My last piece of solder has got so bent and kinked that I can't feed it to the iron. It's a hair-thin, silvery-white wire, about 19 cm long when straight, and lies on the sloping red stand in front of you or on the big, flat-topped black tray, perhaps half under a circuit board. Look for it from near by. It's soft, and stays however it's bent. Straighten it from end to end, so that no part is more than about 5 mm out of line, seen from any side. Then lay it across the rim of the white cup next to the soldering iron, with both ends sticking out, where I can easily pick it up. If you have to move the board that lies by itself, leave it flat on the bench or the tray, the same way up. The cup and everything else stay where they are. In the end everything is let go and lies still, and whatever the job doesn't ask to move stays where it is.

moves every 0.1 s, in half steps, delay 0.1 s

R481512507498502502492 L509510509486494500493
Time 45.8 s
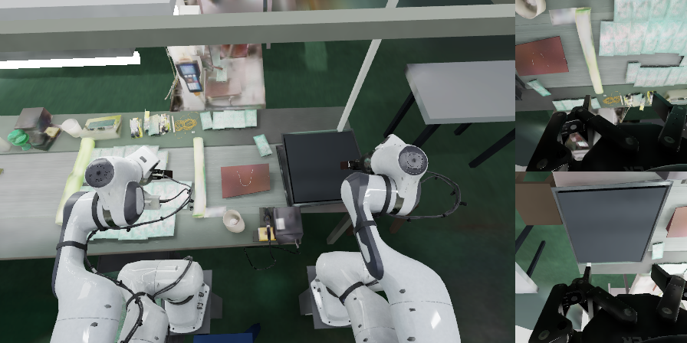C561 R587709375498587549400501494088e576666225 L408711366498588547400499498088e422665220

R460526513496506501492 L517522521472488498493
R441536520496506501487 L527526536468486500489
R440536524498504500493 L529524540476488499494
R442536522498504502495 L526524530480490497495
R440538522496504501493 L524526528480490495493
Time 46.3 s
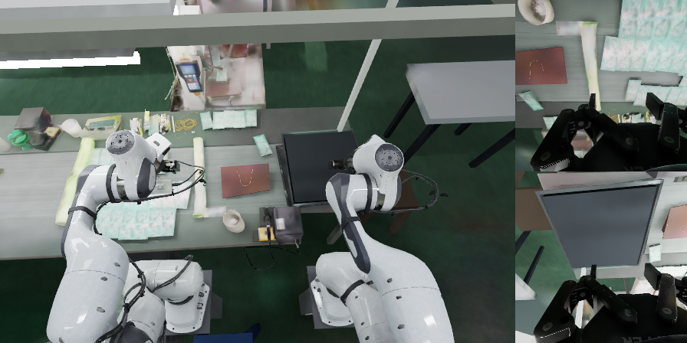C561 R575717379499589546400500498072e576662229 L413719372495596526401499488075e423652236

R438538522496504501493 L528526534476490497493
R440536522498504502493 L529528536476490497495
R442534522498504502491 L527526536478490495494
R441536520498504502492 L526524534478490495494
R440536522498506502494 L528526532478490495495
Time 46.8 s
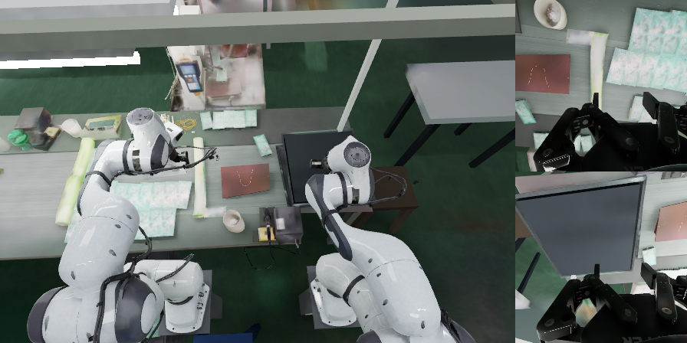C561 R560726384499590543400498501057e575654239 L420727380498600506402499479061e424642258

R438536522498506502493 L530526534478490495494
R440536522496504501493 L528526534478490495494
R440536522496504501495 L526526534478490495495
R440536524498504502493 L530526534479490493493
R440536522498504502493 L530526534479490491493
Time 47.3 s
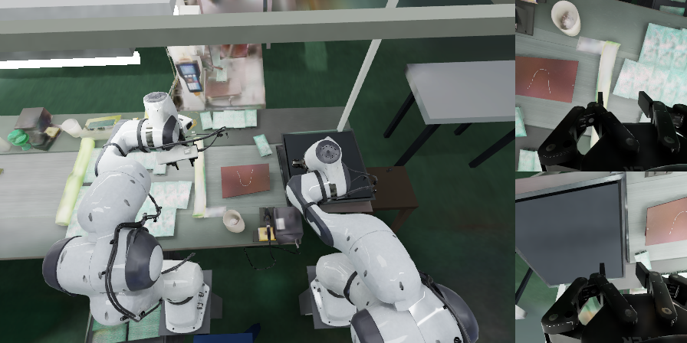C561 R544736389499592540400497505050e571647252 L427734388503599486405499470055e424639281

R442536522498504502493 L528526534479490493493
R442534522498504502493 L527524536479490493494
R442536524498504502493 L529526536479490491494
R442536522496506499495 L528526534479490491495
R442536524496506499493 L526526534479490491494
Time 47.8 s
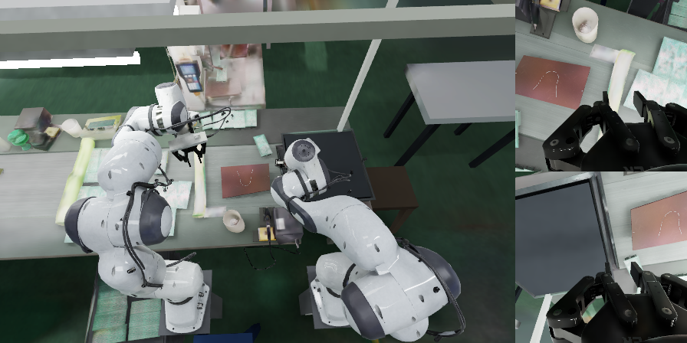C561 R529745394499593537401496509035e567642267 L434742396512594468408499462042e425643303

R442536524498504500493 L528526534481490491494
R444536525498504502493 L527526536481490489495
R442538524498504502492 L526524534479490489493
R440536524498504502492 L525524536479490489493
R440536524498504502494 L527526538481490489493
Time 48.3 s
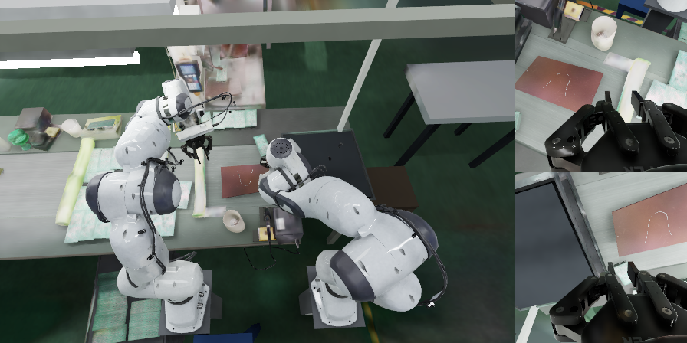C561 R514754399499594535401495513020e563640285 L441749404524585454411499454028e425652322

R442536522498504502500 L529526536481490489500
R440536524498506502500 L528524534479490489500
R442538524 L525524536479490489500
R446542525498504502500 L527526538482490487500
R450546525496504501500 L529526536482490487500
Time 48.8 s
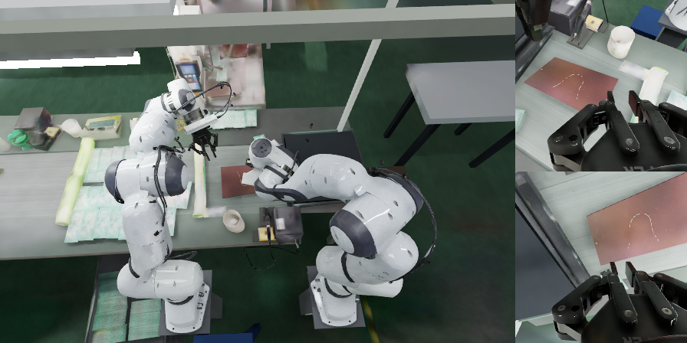C561 R499764404499595533402493517020e566643308 L448757413536573443416499446028e423666340

R450546523496504501500 L527524536482490487500
R462550525498506500500 L525524536484490488500
R479550523 L524520534486490488500
R489548519500502500500 L520516527487492490500
R490536517500502502500 L517512523489494490500
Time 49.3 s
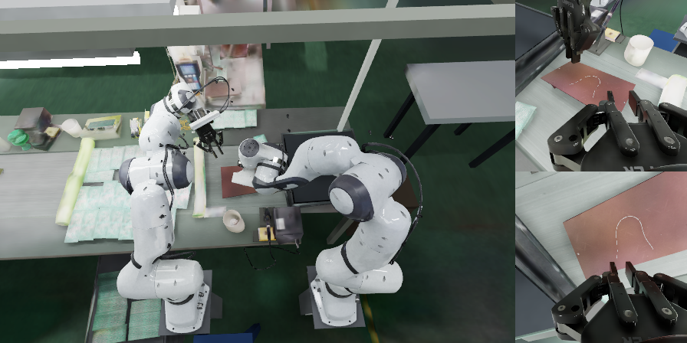C561 R492777409499595530402493520020e568651328 L454764420549560437421499439028e421683352

R490524511 L512508516493496493500
R495520507500502502500 L509506511493496493500
R497518506 L507502511493496495500
R499518508498502502500 L507504511493494493500
R497516508 L507506511493496493500
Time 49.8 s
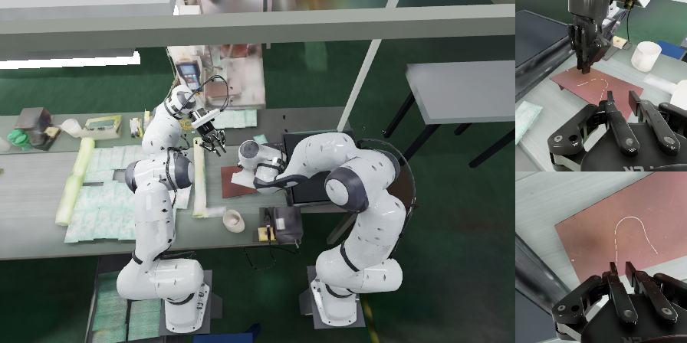C561 R491783411498596529403492522020e567654333 L457766423555553435424500436028e419694356

R497514506 L507504507493496495500
R499514504500502500500 L507502509493496495500
R499516506 L507504509495496493500
R497510506 L501502506497498495500
R497506504
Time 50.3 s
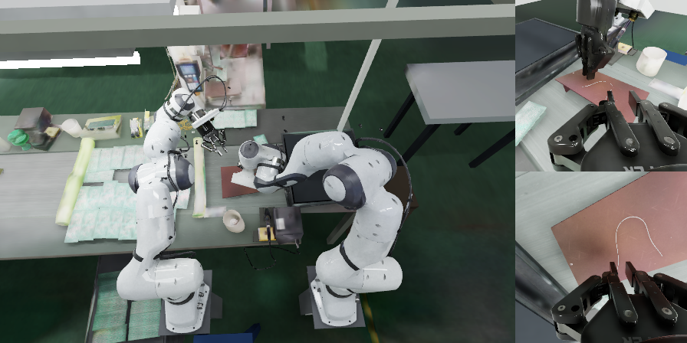C561 R491786412499596528403492524020e567656336 L458767425559547434426500433028e417701358

L504496503
hold
hold
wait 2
R497504504
R497510506
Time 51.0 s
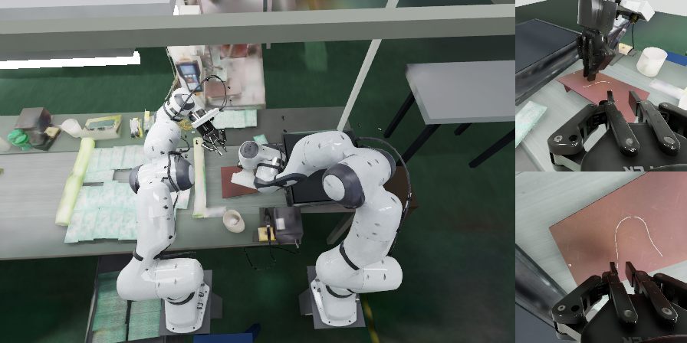C561 R490786412499596528403492524020e567657337 L458767425559547434425500433028e417703359

R497512506500498500500
R497512508
R497510508
R497510508500498500500
R497510504
